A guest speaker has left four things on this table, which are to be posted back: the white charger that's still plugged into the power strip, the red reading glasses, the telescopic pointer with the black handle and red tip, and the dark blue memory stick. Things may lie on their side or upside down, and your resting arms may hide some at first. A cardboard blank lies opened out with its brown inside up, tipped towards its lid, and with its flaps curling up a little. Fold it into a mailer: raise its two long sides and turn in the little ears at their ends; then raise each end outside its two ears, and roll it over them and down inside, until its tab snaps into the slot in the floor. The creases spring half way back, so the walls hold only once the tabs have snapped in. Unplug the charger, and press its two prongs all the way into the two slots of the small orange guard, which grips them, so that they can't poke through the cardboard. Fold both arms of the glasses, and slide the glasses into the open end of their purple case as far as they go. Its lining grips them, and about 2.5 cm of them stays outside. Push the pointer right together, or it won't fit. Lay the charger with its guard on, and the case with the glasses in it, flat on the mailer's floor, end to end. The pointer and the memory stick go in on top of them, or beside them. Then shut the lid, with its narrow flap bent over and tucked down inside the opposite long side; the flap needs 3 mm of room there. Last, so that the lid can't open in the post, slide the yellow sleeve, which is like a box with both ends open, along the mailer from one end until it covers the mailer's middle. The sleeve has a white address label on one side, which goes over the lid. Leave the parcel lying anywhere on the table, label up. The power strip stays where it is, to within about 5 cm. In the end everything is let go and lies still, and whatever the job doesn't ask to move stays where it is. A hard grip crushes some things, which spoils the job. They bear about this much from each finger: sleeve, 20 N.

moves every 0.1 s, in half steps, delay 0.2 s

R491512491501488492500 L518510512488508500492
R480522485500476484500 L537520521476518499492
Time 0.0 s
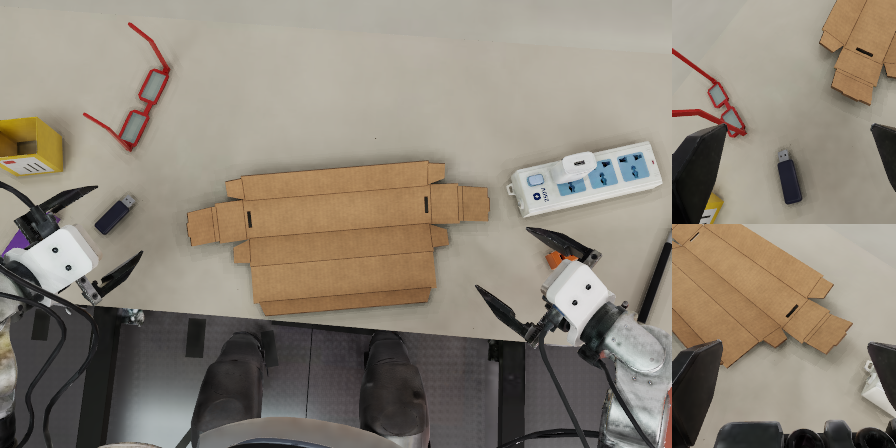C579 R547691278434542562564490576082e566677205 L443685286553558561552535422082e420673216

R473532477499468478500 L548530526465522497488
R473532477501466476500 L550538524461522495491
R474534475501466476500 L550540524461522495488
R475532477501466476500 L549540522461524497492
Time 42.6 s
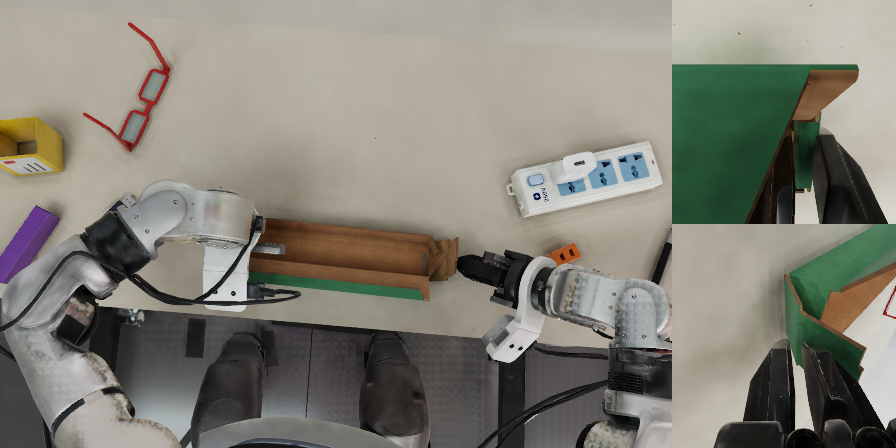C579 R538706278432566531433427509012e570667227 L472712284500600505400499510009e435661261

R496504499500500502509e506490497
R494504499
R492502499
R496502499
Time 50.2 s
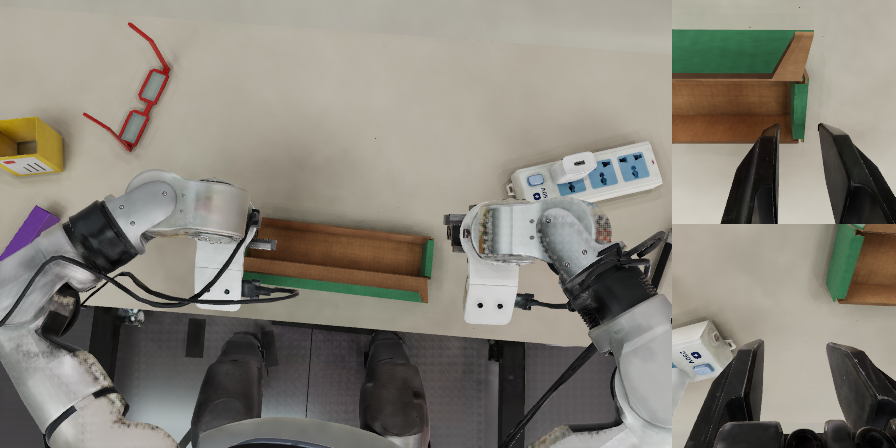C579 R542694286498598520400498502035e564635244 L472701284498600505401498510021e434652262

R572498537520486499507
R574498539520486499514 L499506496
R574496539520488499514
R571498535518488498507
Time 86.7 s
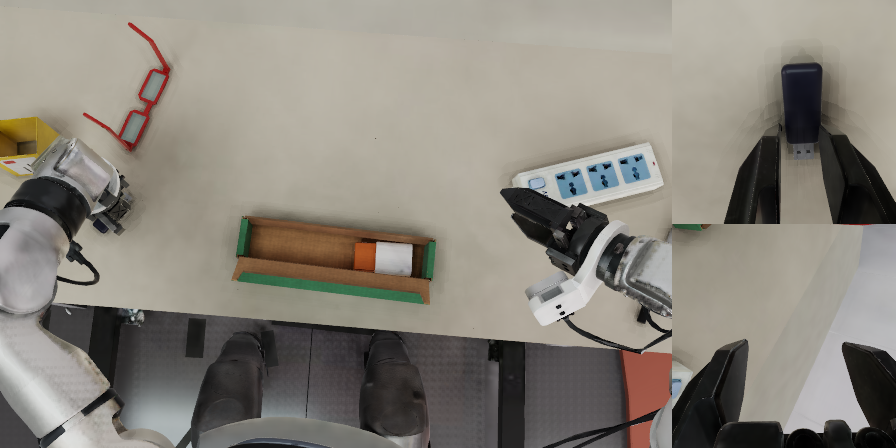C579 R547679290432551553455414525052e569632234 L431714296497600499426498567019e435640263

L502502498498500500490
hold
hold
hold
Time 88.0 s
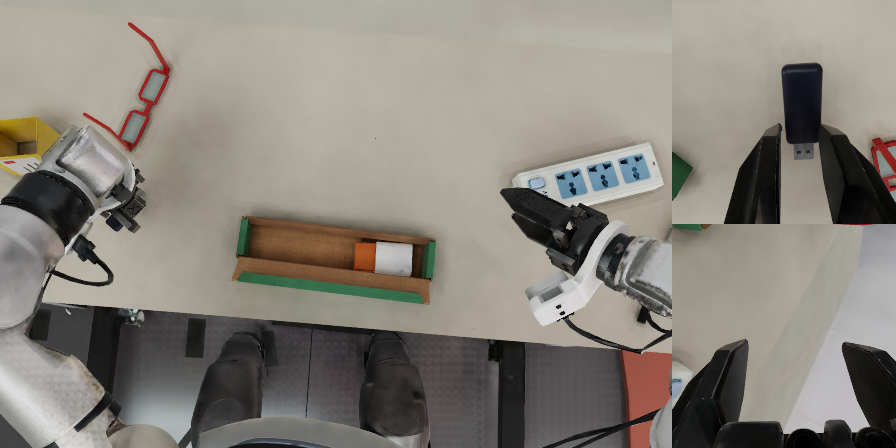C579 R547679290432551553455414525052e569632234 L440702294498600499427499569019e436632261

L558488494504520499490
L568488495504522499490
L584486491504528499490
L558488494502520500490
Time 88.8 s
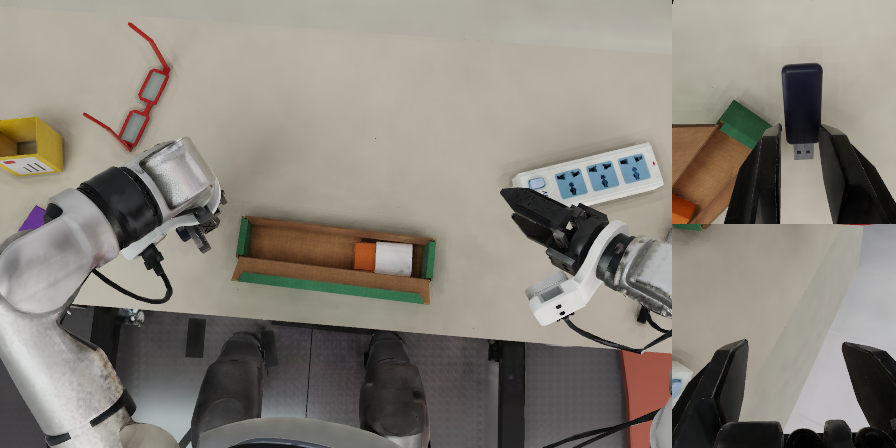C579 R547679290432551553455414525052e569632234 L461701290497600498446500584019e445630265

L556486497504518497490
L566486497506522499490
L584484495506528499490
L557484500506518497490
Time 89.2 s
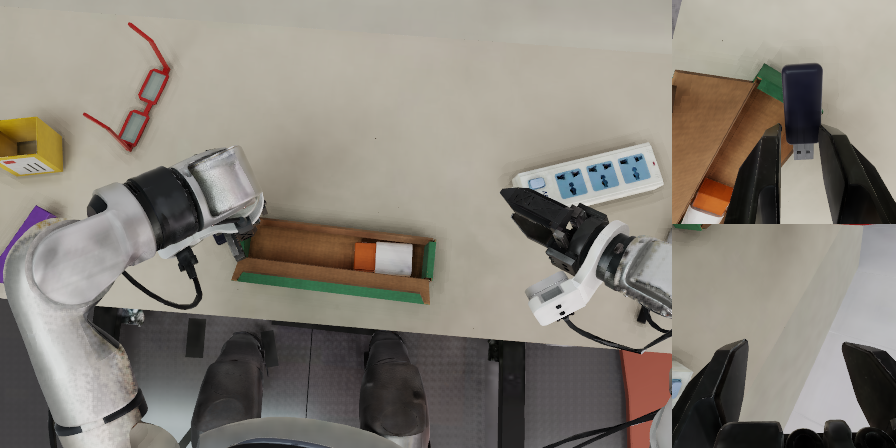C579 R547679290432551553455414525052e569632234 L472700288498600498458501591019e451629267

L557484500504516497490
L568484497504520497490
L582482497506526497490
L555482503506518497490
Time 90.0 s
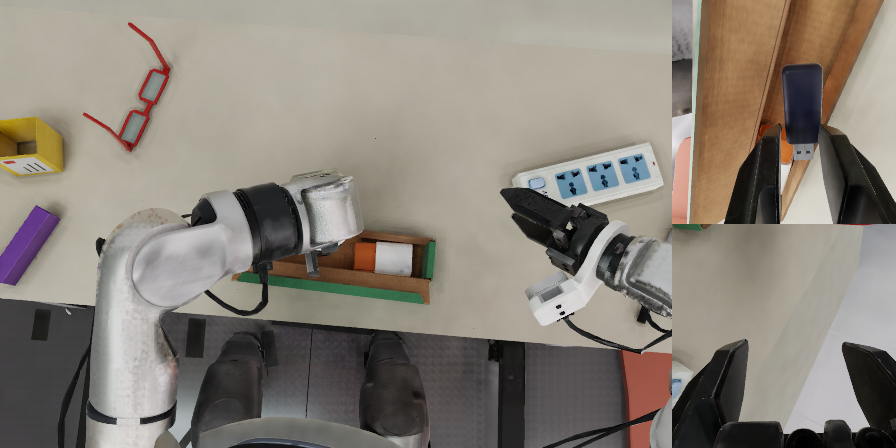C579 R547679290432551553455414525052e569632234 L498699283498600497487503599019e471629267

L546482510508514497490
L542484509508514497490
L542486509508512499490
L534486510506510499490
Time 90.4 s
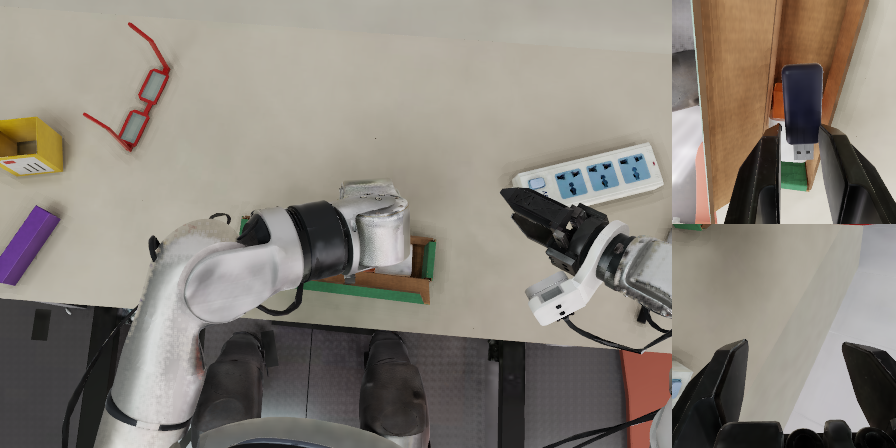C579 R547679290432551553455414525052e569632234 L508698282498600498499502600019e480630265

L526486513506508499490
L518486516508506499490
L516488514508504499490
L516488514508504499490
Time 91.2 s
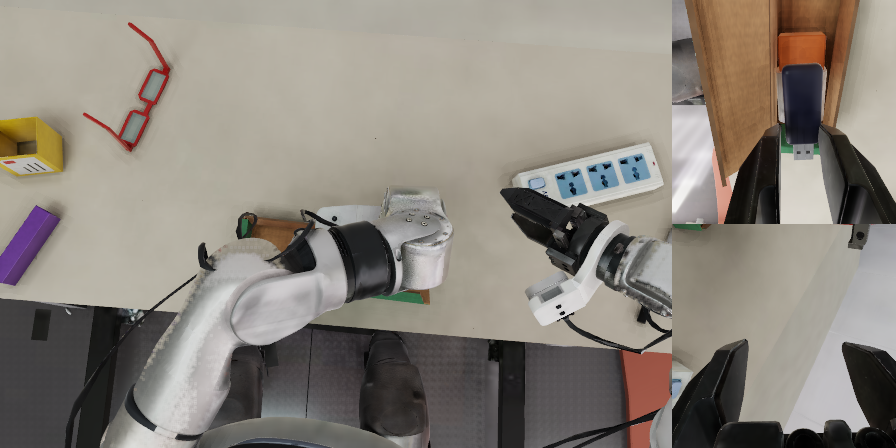C579 R547679290432551553455414525052e569632234 L517697280499600497509503600019e487632261

L500490514
L498492512
L498492512
L498492512
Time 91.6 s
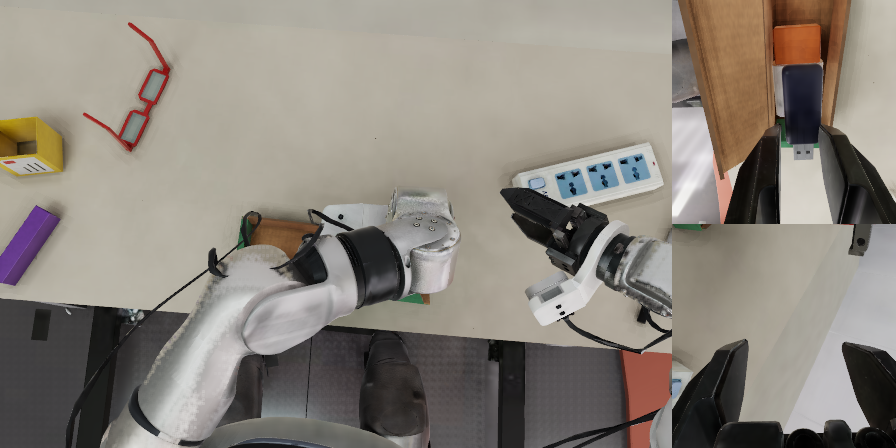C579 R547679290432551553455414525052e569632234 L518697281499600499511501599019e489631260

L499492510
L499494508
L499496506
hold
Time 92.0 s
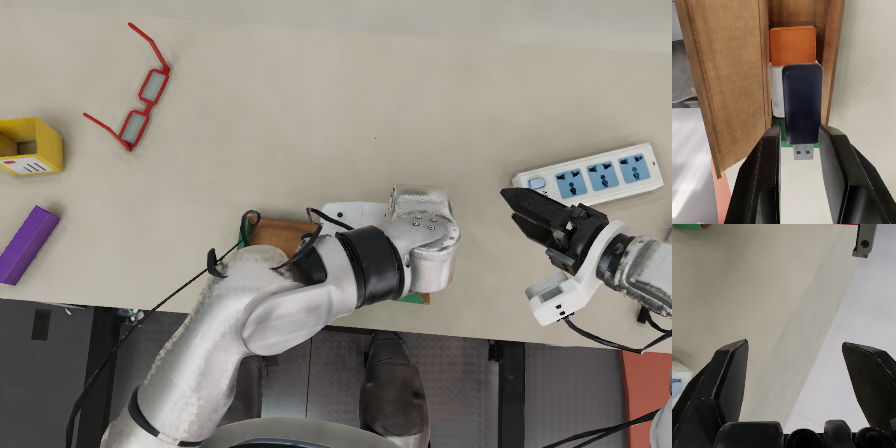C579 R547679290432551553455414525052e569632234 L518696282499600500511500599019e489631260

hold
L504510497
L507520491
L507530489
L506536487
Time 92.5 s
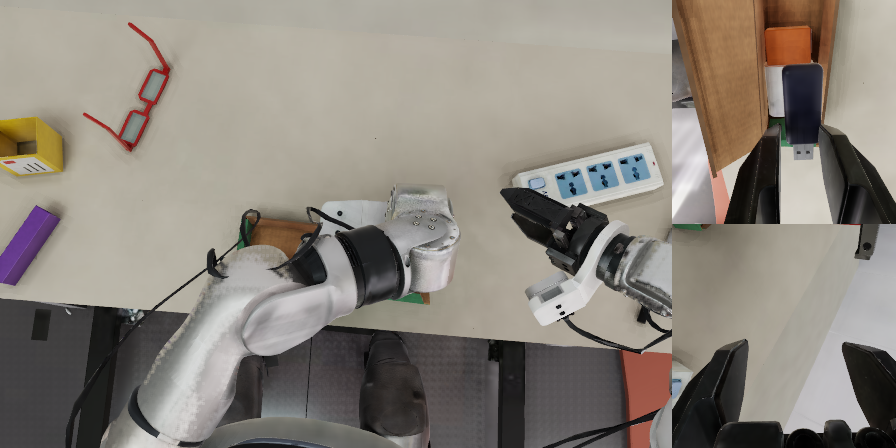C579 R547679290432551553455414525052e569632234 L518696282499600501511499599019e489631259

L505526491
L505522493
L503522496
L501524494
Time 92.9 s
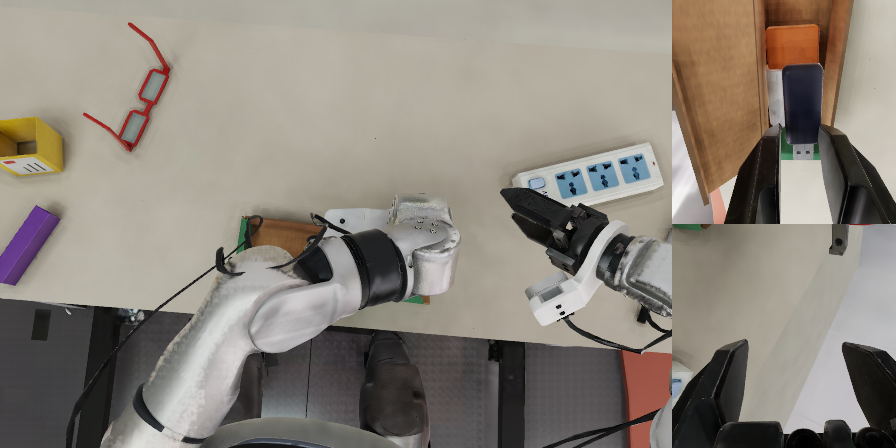C579 R547679290432551553455414525052e569632234 L519701281498600502510499599019e490634260

L501518494
L501516494
L501518494
L501522494
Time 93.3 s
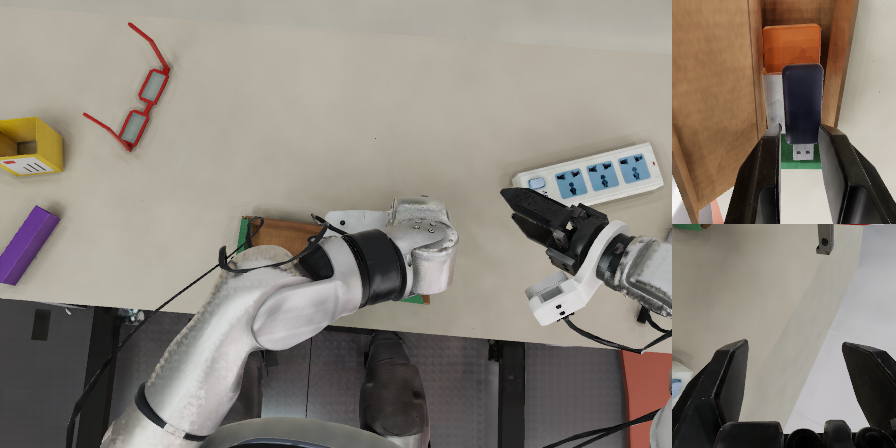C579 R547679290432551553455414525052e569632234 L519703282499600502510498599019e490636260

L501522494
L501516494
L501510494
L501506494
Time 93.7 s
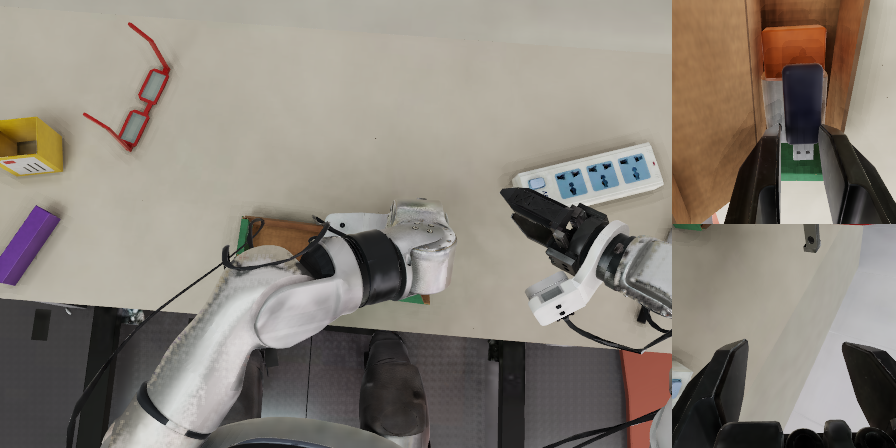C579 R547679290432551553455414525052e569632234 L519706281499600502510498599019e490638261

L501506494
L501506492
L501506492
L501504494
L501502496
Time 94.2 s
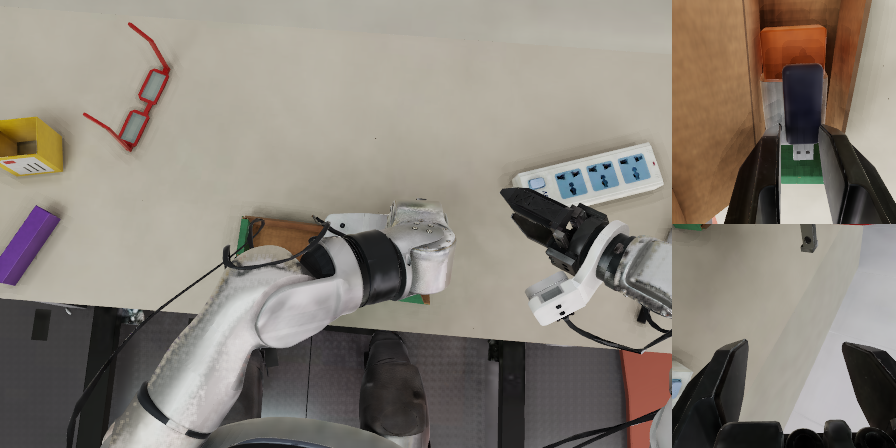C579 R547679290432551553455414525052e569632234 L519707281499600502510498599019e490638261

L501502496
hold
hold
hold
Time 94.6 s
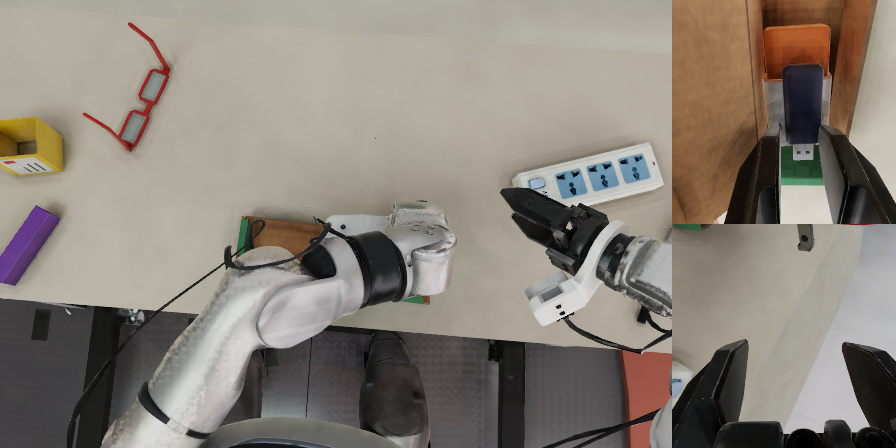C579 R547679290432551553455414525052e569632234 L519707281499600501511499599019e490638261

L500500500498500500514
L500500500498500500505
hold
hold
hold
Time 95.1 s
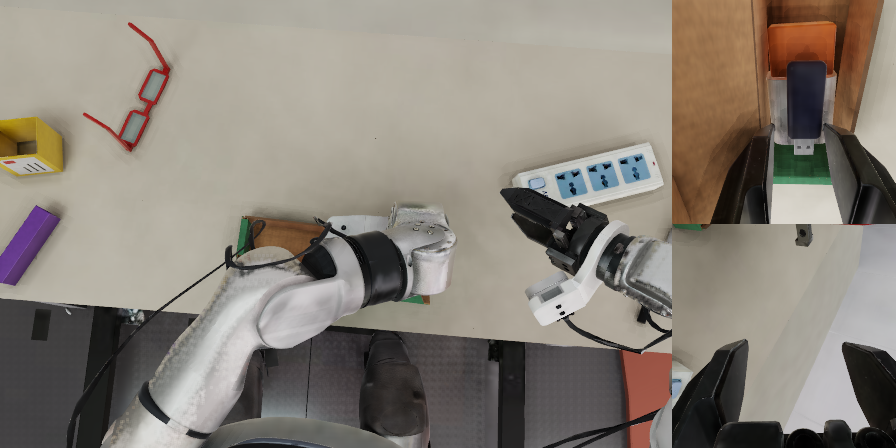C579 R547679290432551553455414525052e569632234 L519707280499600500511500599025e490638261

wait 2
L500464502
L500430500
L490430499
L479452495
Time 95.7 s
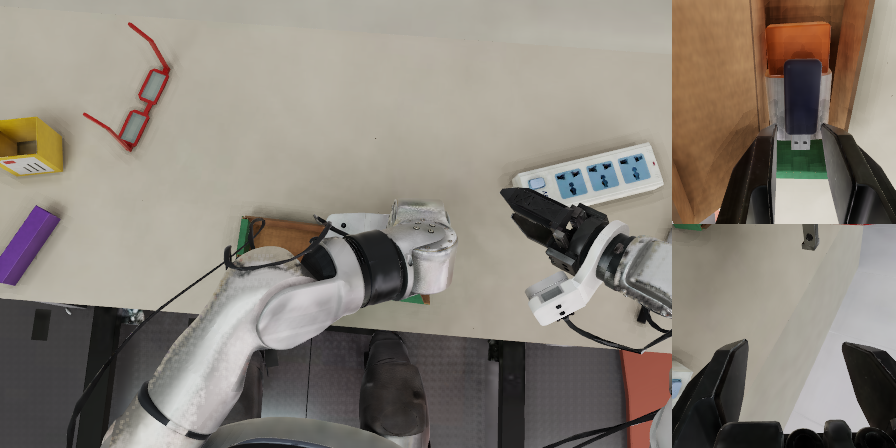C579 R547679290432551553455414525052e569632234 L519704281499600501511500599024e490637261

L454480502501490494500
L437492510506478487500
L450502503504482487500
L453506496504482487500
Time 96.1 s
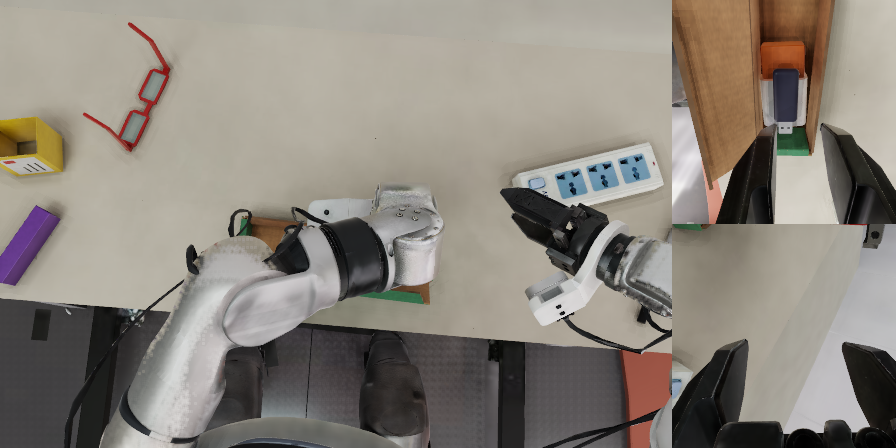C579 R547679290432551553455414525052e569632234 L515696283500600503508497600024e486629261

L446504503506478485500
L454502502504482487500
L455504498504482485500
L448504505508478483500
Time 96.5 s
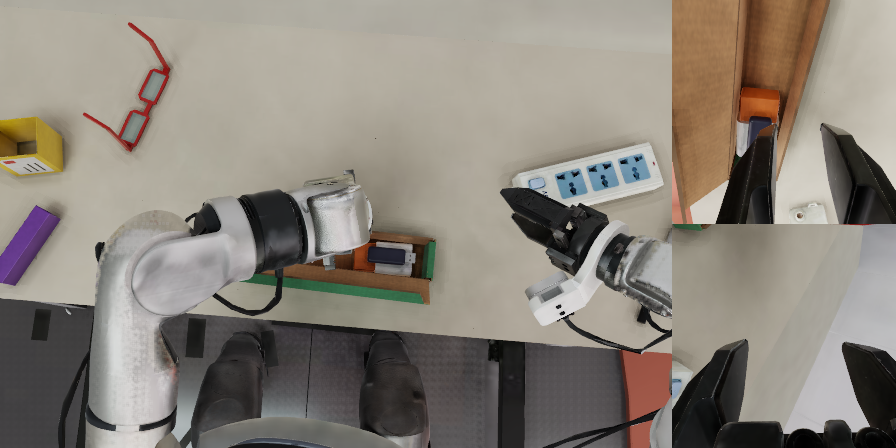C579 R547679290432551553455414525052e569632234 L501696288507599510489491599024e469626266

L456502504504482485500
L460504501504484485500
L449502509508478483500
L455500508506482485500
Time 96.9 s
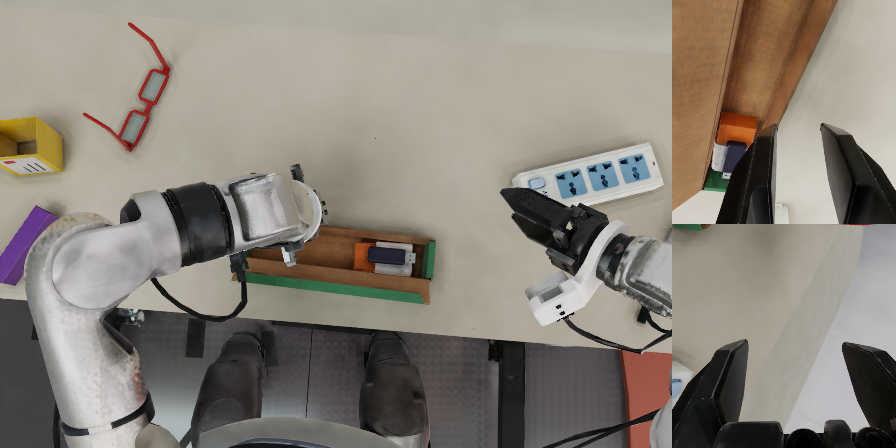C579 R547679290432551553455414525052e569632234 L492696290515598516475488596024e455626266

L458502506506484485500
L449502513510480485500
L457500512508482487500
L461500511508484487500
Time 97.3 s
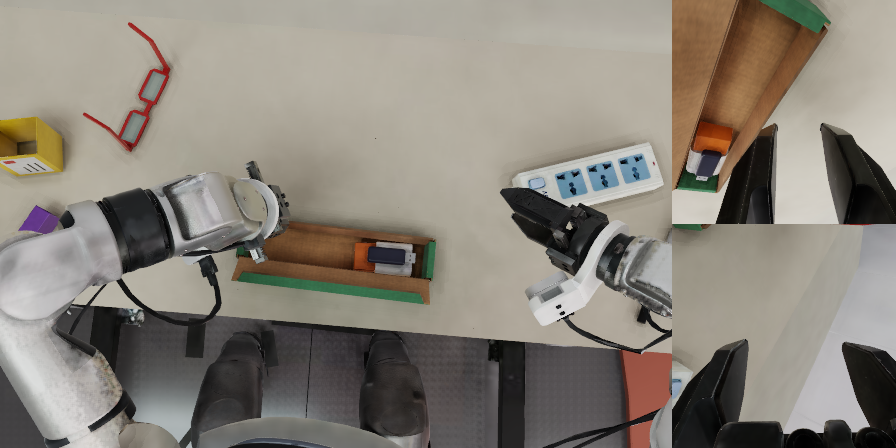C579 R547679290432551553455414525052e569632234 L483697292520596521462488592024e445627264

L450500515510480485500
L457498512508482485500
L459498514510484485500
L454498516510480483500
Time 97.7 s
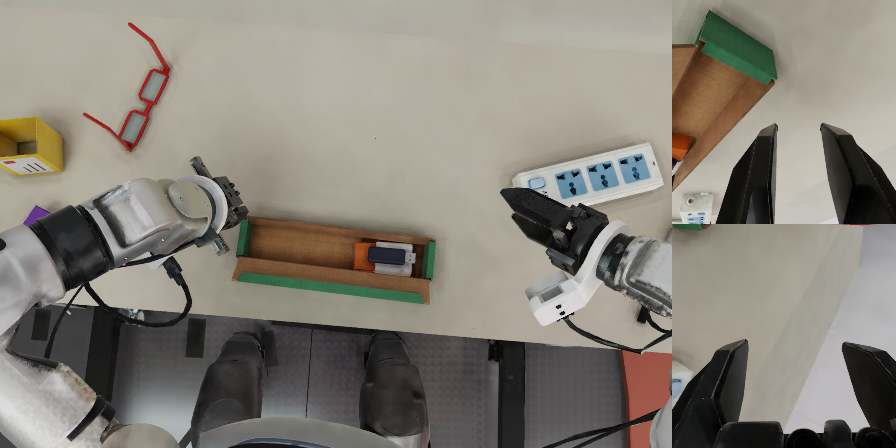C579 R547679290432551553455414525052e569632234 L470697296523592531444486582024e433630257

L460498515508482487500
L462498515510484485500
L450498521512480482500
L456496520510482485500
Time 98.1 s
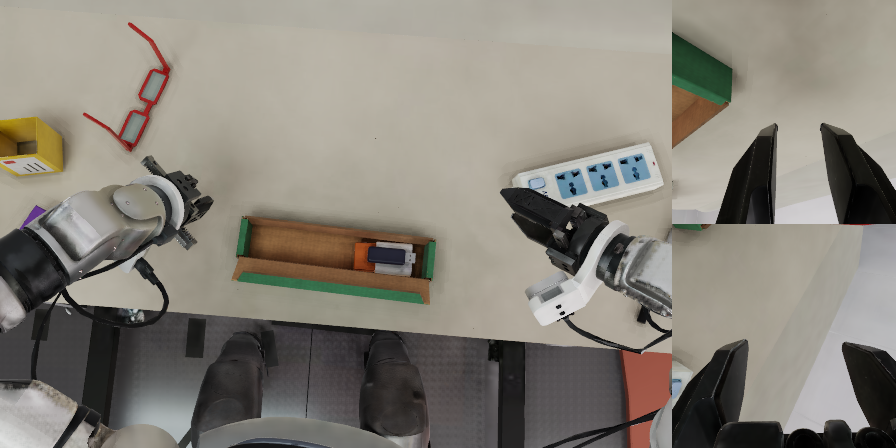C579 R547679290432551553455414525052e569632234 L461698298526588539432488572024e426632251

L459496522510482485504
L449496525512478482500
L456496520510480487500
L459494522510482487500
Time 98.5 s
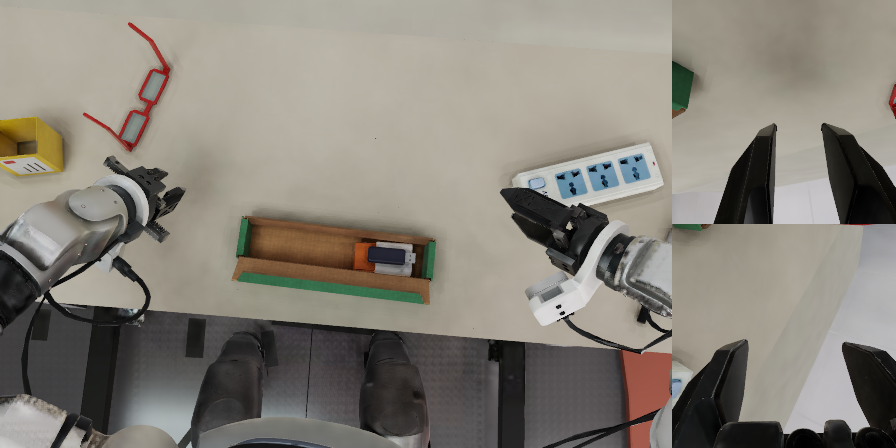C579 R547679290432551553455414525052e569632234 L450698301527584547422491562026e423634246

L459494522510482487500
L455494522510480485500
L478492517509488489500
L484492514507490489500
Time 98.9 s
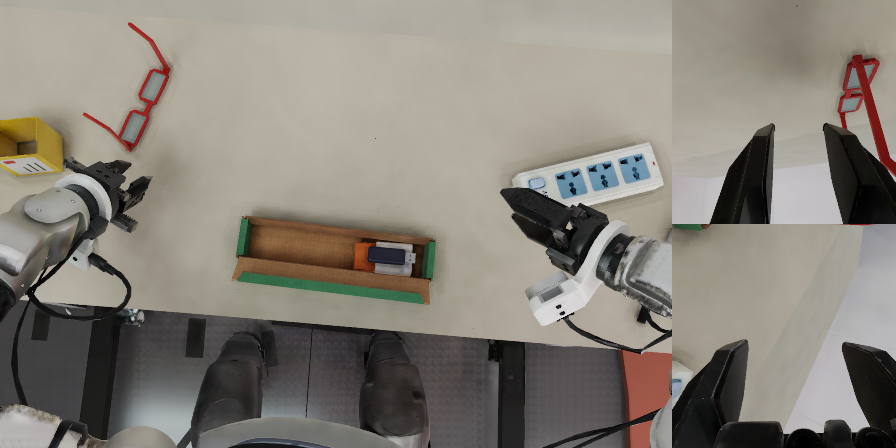C579 R547679290432551553455414525052e569632234 L441699304526579555414493550027e420636243

L485494512507490489500
L482494513507490489500
L485494512505492491500
L489494512505492491500
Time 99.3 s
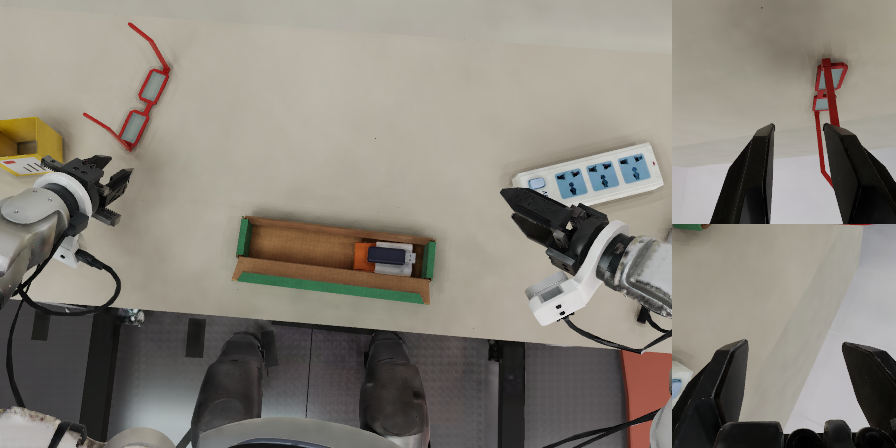C579 R547679290432551553455414525052e569632234 L436699306525577559410495544027e420636242

L491494509505492491500
L493494509505494491500
L493494509503494492500
L495496509503494494500
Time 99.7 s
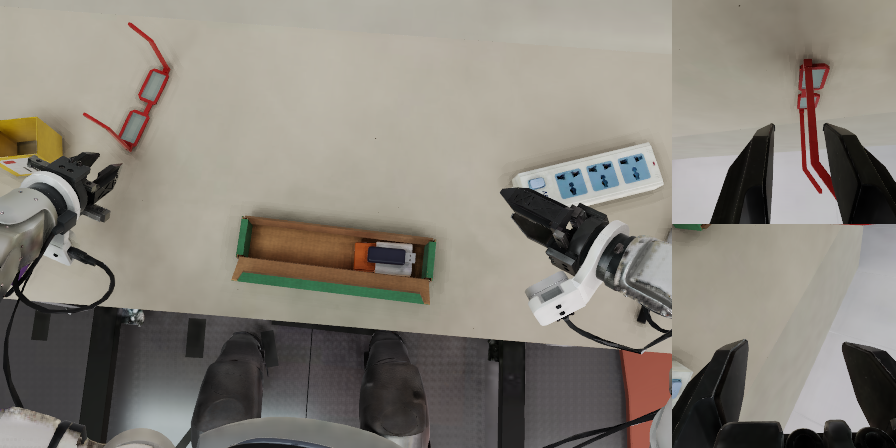C579 R547679290432551553455414525052e569632234 L432699307524574562408497539027e420637241

L501496506503496496500
L507496505
L509494505
L508496503
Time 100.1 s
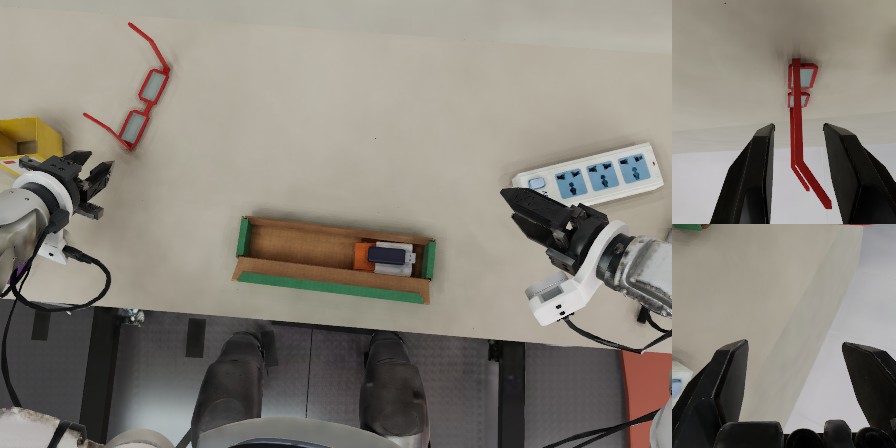C579 R547679290432551553455414525052e569632234 L430699308524573564407498536027e420637241

L508496503
L508496503
L508496503
L508496503
L506496503
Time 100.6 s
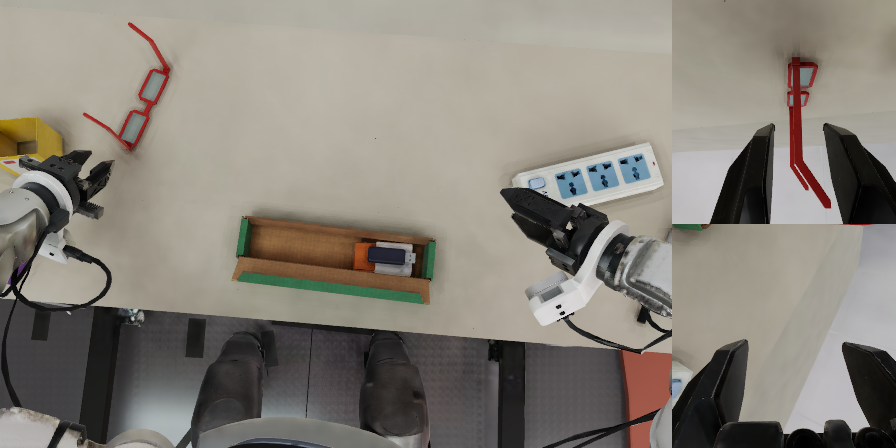C579 R547679290432551553455414525052e569632234 L430699308524573564407499536027e420637241

L502498502
hold
hold
L502512516
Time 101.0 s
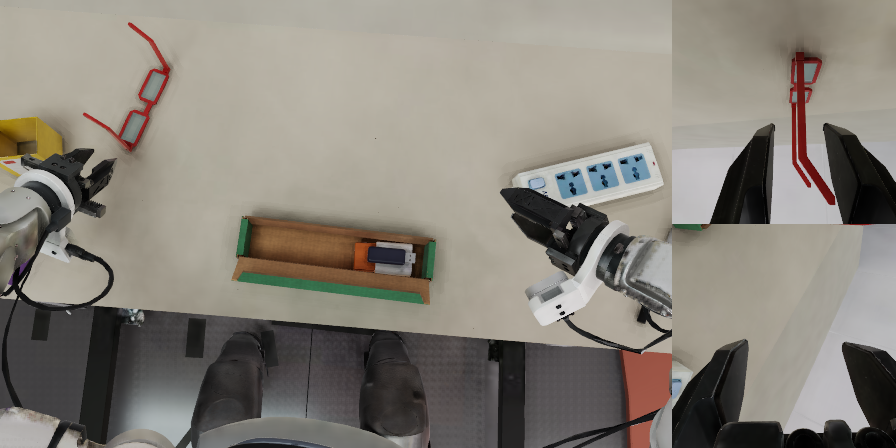C579 R547679290432551553455414525052e569632234 L431698308524572564407499536027e420637242

L504520530
L501520536
L493510523
L492508517
L494510515
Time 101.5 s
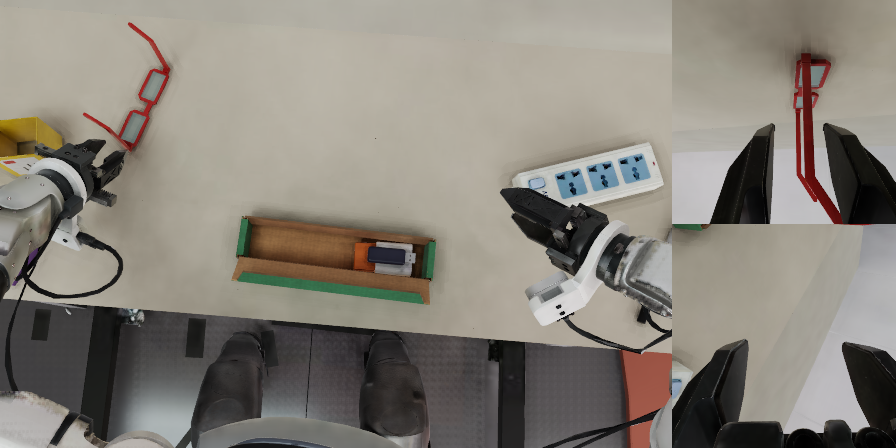C579 R547679290432551553455414525052e569632234 L433702312525573564407500537027e422639247

L496514515
L494510515
L496508515502496502500
L496508515
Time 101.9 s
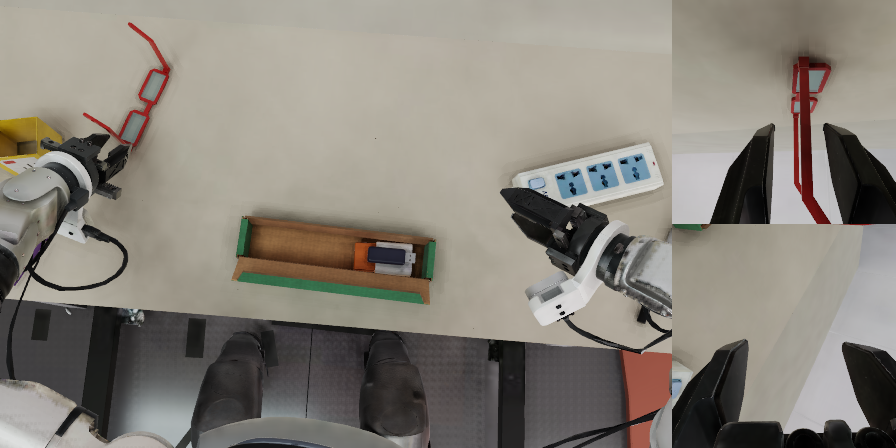C579 R547679290432551553455414525052e569632234 L434704315525573564407500537027e423640250

L496508515
L493504511
L493498507
L492496503
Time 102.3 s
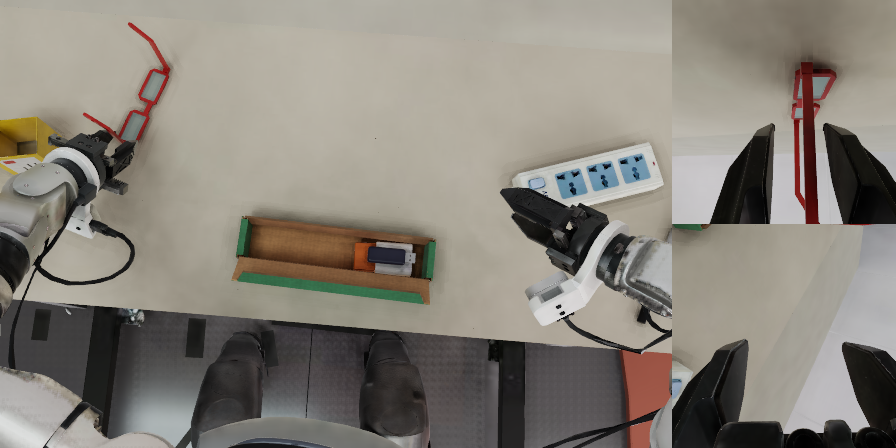C579 R547679290432551553455414525052e569632234 L434706316525573564407500537027e424642252

L492496503
L492496503
L492496503502498500472
L494498503502500500472
L496498501502500500486
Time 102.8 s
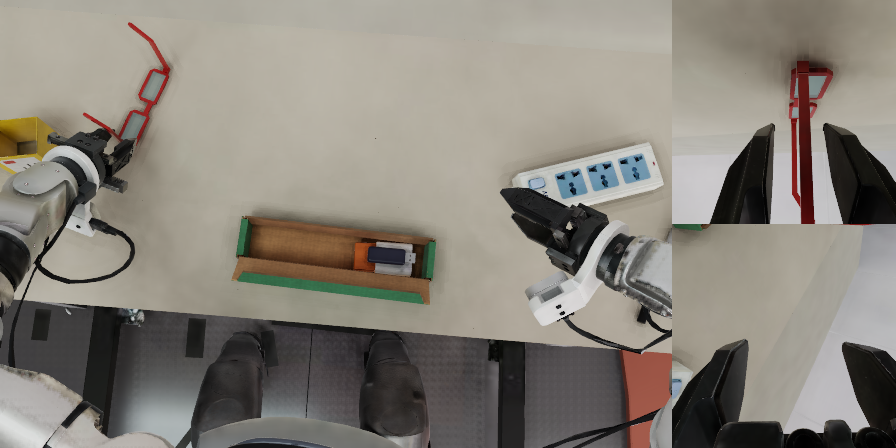C579 R547679290432551553455414525052e569632234 L434706317524573564407499536020e425642253

L498500498500500500495
L500502498500500500495
L500502498500500500495
hold
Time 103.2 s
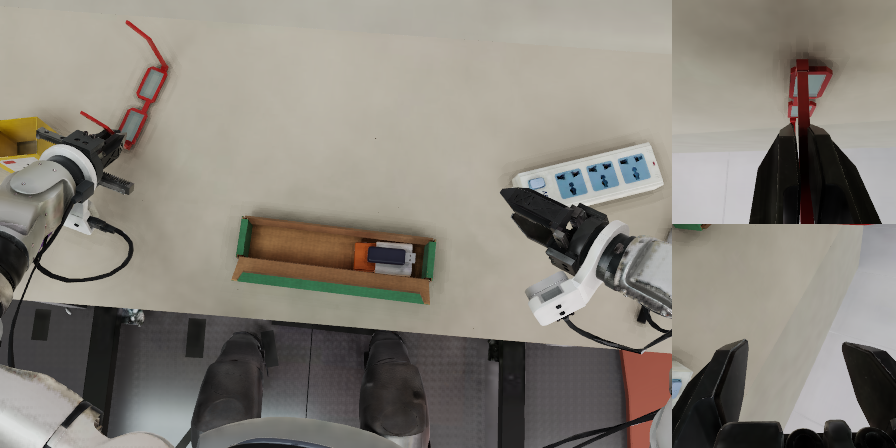C579 R547679290432551553455414525052e569632234 L433706318524572565407499536005e424642253

hold
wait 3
L500470500
L500440500
L502422498
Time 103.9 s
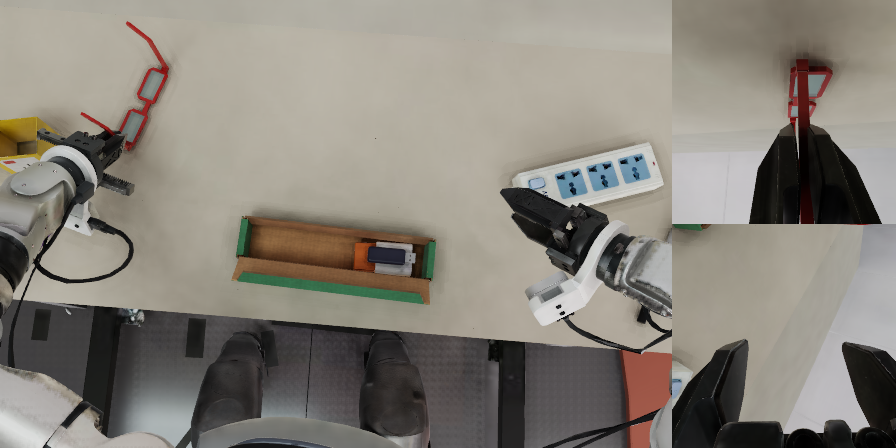C579 R547679290432551553455414525052e569632234 L433705318524572565407499536005e424642252

L505450495
R475490497511494509500 L515456492488508487495
R451480494522488517500 L525450489482514474495
R432474493529484520495 L523434491481516466495
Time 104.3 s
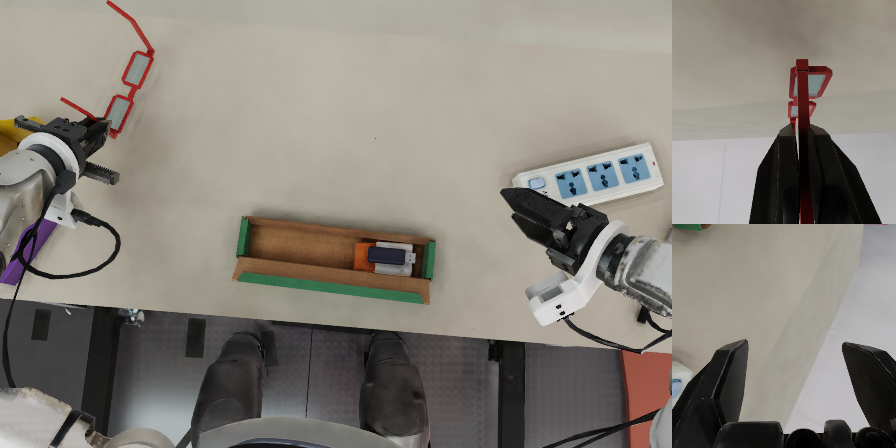C579 R547679290432551553455414525052e569632234 L432695318523571566406499534005e423637248

R429472495531482522495 L525434489481516462495
R429470495531482522494 L532438484479516462495
R428470493531482522500 L540442479479516462495
R427468494533482522500 L549454473479514460495
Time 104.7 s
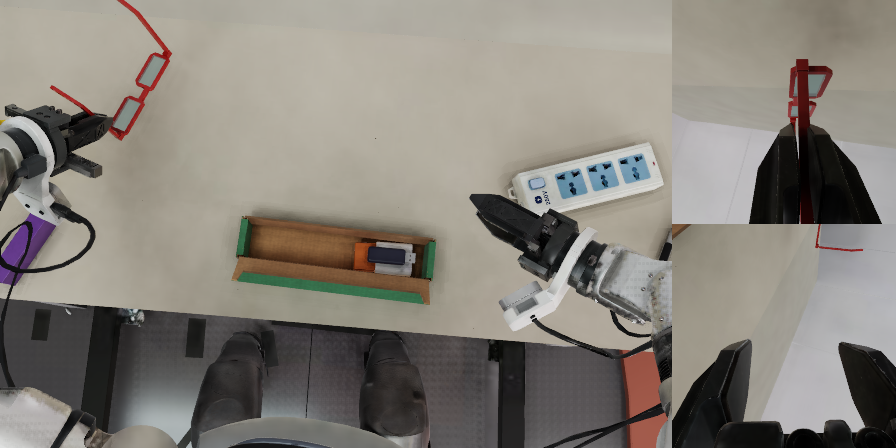C579 R537675289423535553464407510048e570632231 L436686315542572555411520541005e424635249

R427466494533482524500 L554466469479514460495
R451476496522488515500 L560478468481516460495
R477486497513494506500 L566482467482516458495
R494492499506498501500 L568488467480516458495
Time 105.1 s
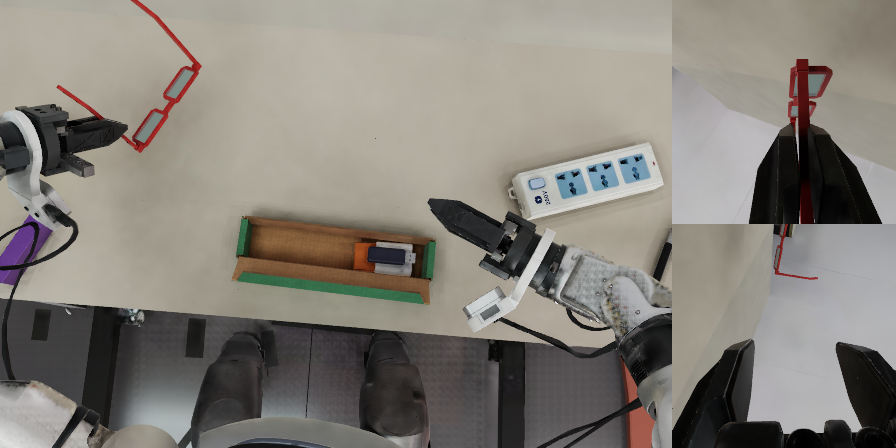C579 R524670288414513549479403489045e570634233 L445678310564566540424548544005e426633251

R496496499 L570488464480518458495
R496496499 L570490464480518458495
R496496499 L572488464480518458495
L570488464480518458495
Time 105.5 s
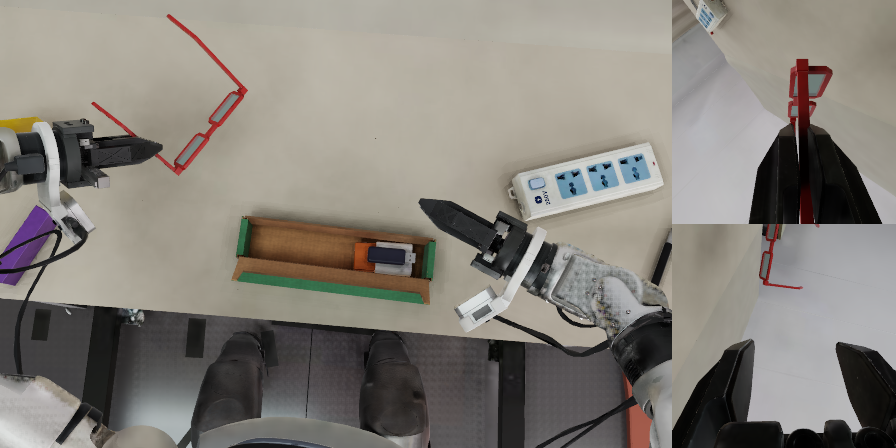C579 R522669288413510548481403485045e570634233 L455677303581553526441569542005e427635253

L570486464480518458495
L570486462480518456495
L568486463480516456495
L568484465480516456495
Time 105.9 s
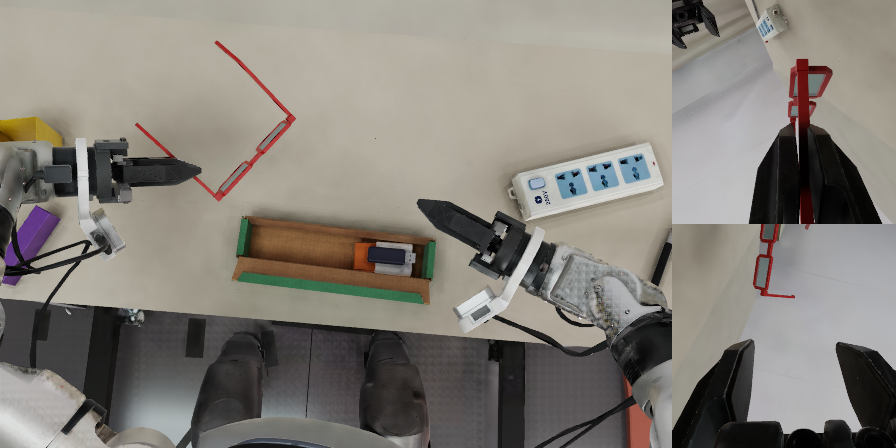C579 R522669288413509548481403484045e570634233 L467677297593535511463585537005e428638255

L568484465482516456495
L562484467483516460495
L553482473485514464495
L543484478488510469495e503530508
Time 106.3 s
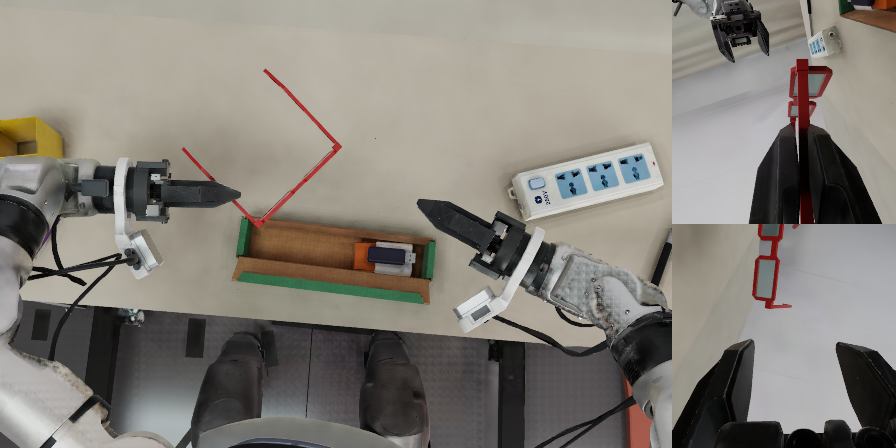C579 R522669288413509548481403484045e570634233 L478677290599513499488596527005e429642258

L527486488493506481495e498524502
L525484491496506484495
L525484491498508486495
L523490489494506485495
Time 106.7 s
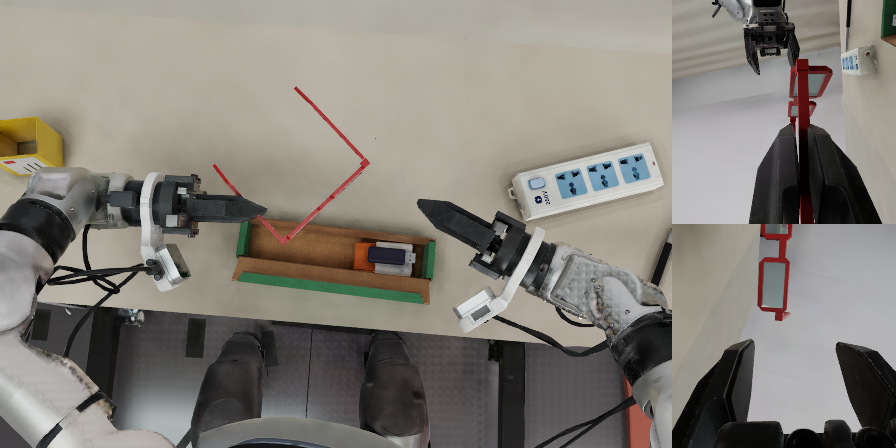C579 R522669288413509548481403484045e570634233 L484676286600498494504598520005e430646259

L521488489494504485495
L521486491494504485495
L521488491494506485495
L519488491494506485495
